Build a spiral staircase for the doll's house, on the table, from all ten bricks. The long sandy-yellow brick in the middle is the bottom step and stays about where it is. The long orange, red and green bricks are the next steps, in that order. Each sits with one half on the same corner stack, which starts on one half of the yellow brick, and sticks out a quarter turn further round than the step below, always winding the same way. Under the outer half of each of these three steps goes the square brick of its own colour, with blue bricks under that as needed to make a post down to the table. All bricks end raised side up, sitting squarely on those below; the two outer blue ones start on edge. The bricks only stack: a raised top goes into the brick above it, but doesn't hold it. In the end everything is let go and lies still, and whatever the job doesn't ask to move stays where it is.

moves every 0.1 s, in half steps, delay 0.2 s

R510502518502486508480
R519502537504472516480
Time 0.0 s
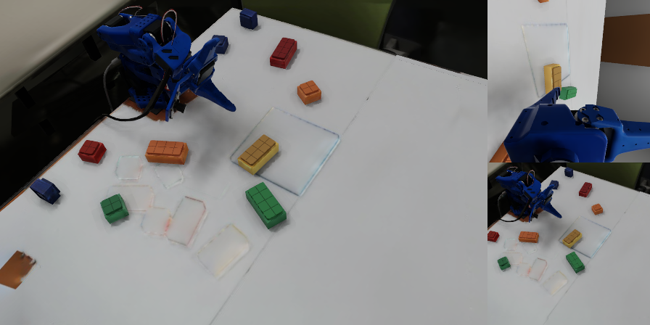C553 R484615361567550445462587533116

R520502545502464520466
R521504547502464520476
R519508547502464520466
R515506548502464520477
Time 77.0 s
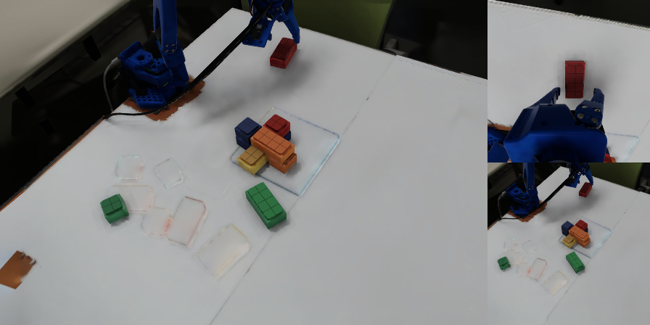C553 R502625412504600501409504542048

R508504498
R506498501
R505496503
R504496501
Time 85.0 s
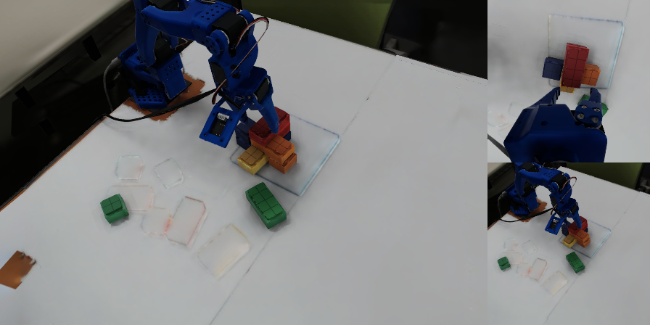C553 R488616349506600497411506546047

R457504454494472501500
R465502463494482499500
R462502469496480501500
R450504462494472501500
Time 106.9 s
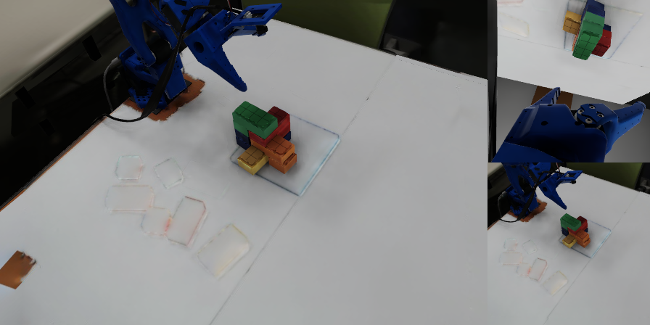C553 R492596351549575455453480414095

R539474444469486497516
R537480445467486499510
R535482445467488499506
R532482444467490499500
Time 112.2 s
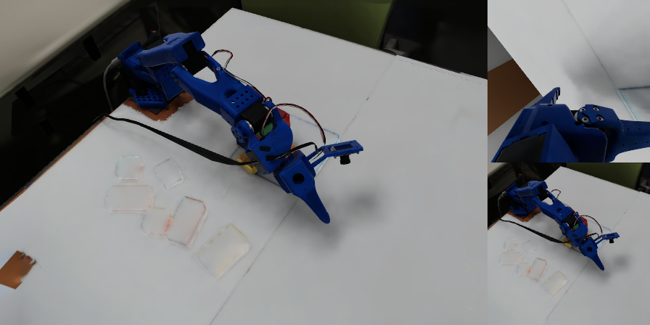C553 R514629318551565444506432427115

hold
R506476492492500494500
R513454483482500485500
R514424480475500479500
R512404481470500476500
R509386486470500474500
R503396493475500479500
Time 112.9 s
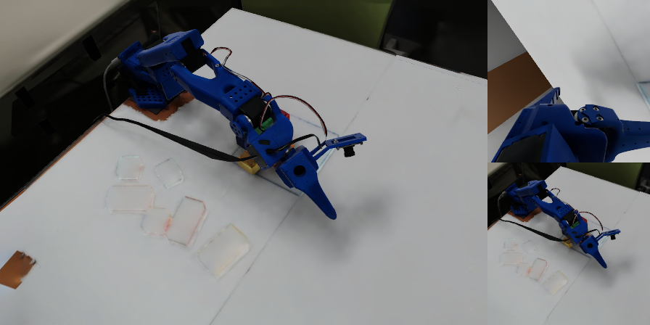C553 R517616314558549435496422438115

R498388498476502477500
R493380506477502472500
R491396533496502474500
R488418556518500478500
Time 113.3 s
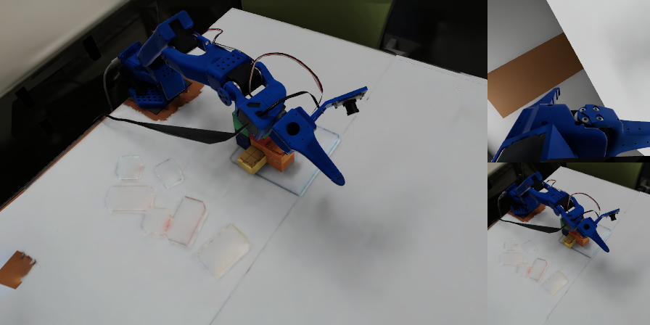C553 R516594314564528428483414451115

R485452561528500486500
R477474554530504489500
R477496552536506494500
R474502551536506496500
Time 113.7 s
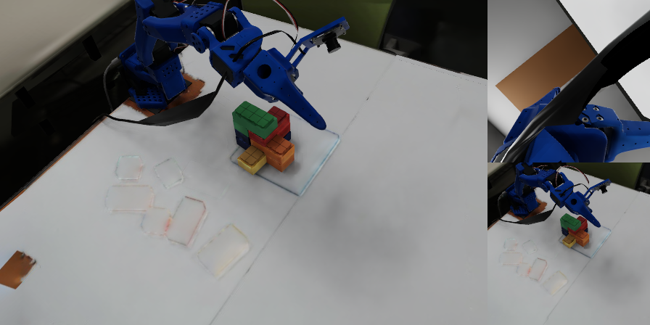C553 R511585323564534431471427438115

R473508551534508496500
R471510552534508496500
R469512554533510499500
R467512555533510499500
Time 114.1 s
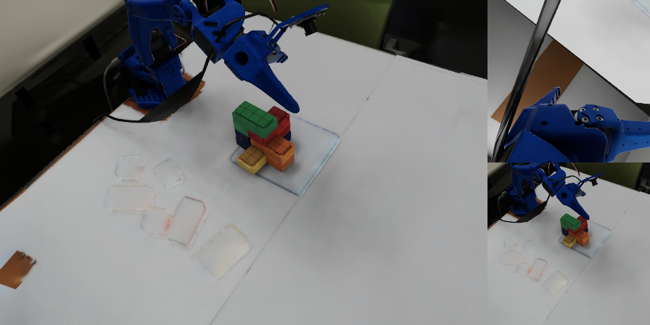C553 R505588332560551438465447422115

R465518555533512501500
R463518555533514501500
R461520556533516503500
R461520554531516501500
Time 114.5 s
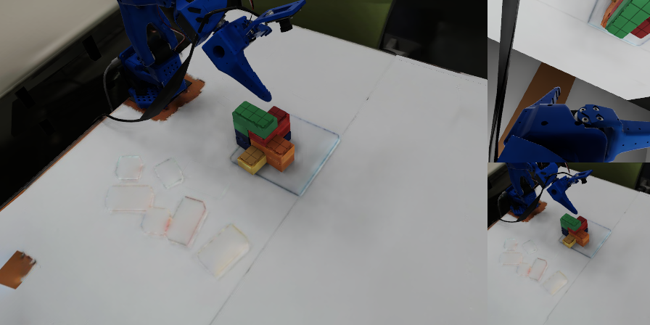C553 R497592343553567448458468415115

R479512533516508500500
R477512534515508501500
R463524547526514505500
R474514532517510502500
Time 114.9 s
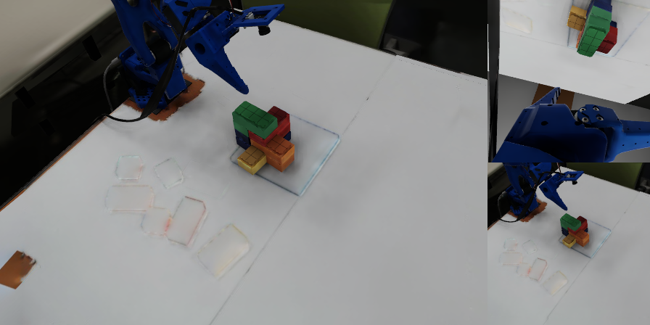C553 R490597351547577456450482415115

R480512529513510501500
R471520537519512504500
R473518535517510504500
R486510520508506500500
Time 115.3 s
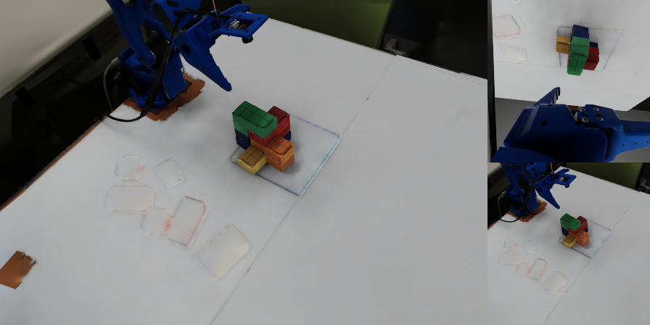C553 R484601359540584464443493418115

R489508515506506501500
R486510520509506502500
R486510520509506502500
R489508515507504503500
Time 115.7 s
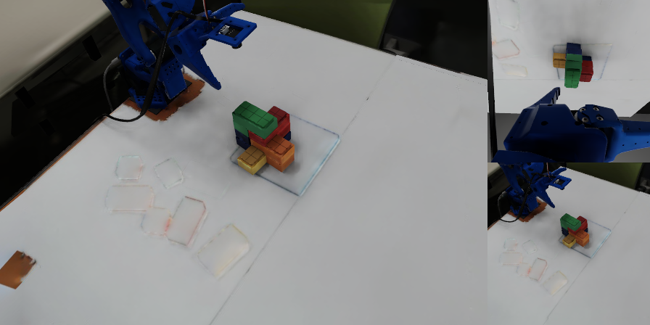C553 R481603362536587468438497421115

R490508512507504503500
R491508514506504501500
R491506514504504501500
R493506514504504501500
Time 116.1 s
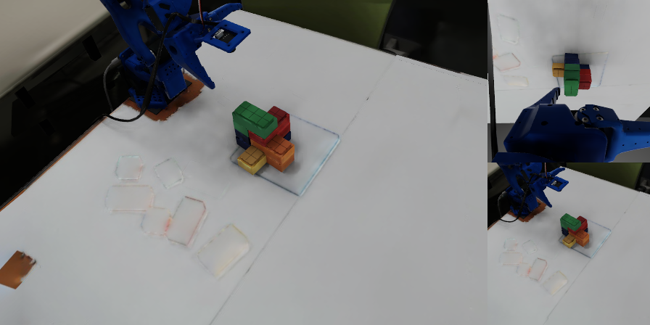C553 R478605365534590471435500424115

R494504510
R497502505
hold
hold
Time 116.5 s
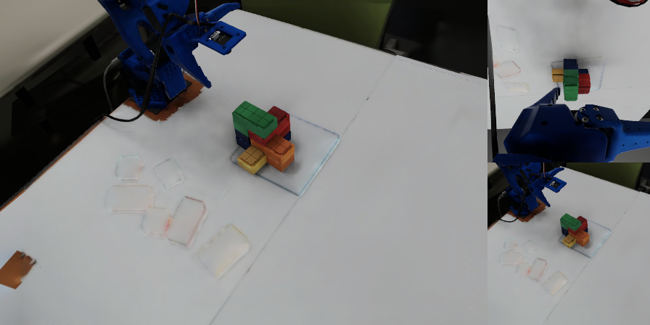C553 R477606366533590472434501425115

hold
hold
hold
hold
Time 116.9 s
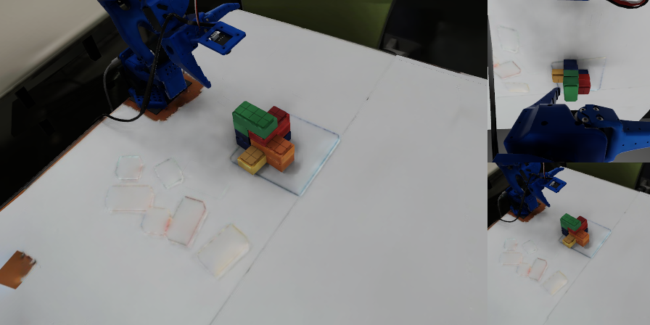C553 R477606366533590472434501425115

hold
hold
hold
hold
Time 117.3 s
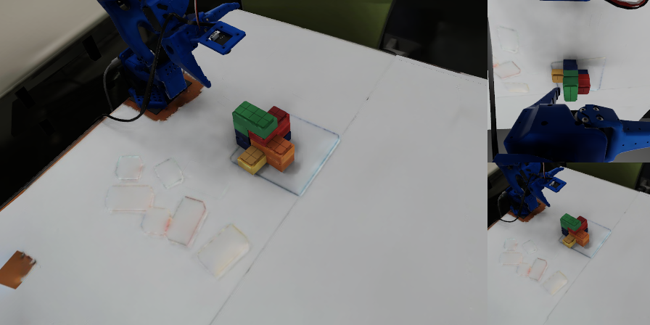C553 R477606366533590472434501425115

hold
hold
hold
hold
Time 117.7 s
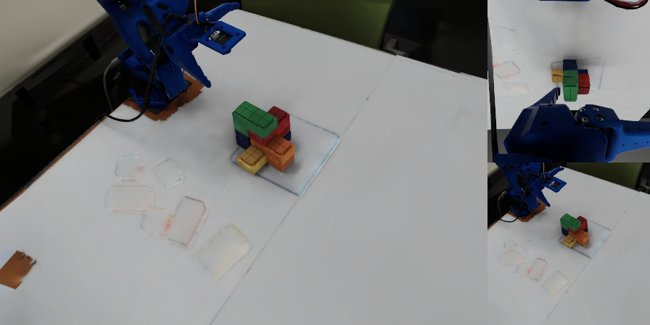C553 R477606366533590472434501425115

hold
hold
hold
hold
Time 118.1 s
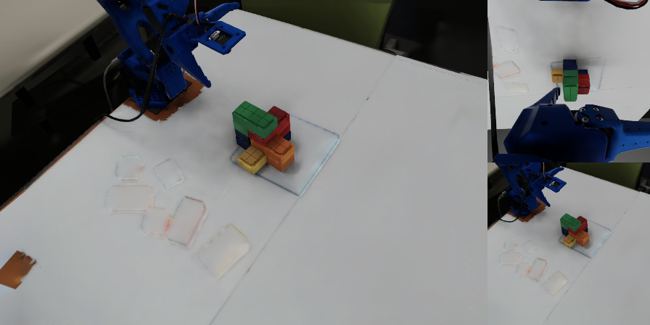C553 R477606366533590472434501425115

done
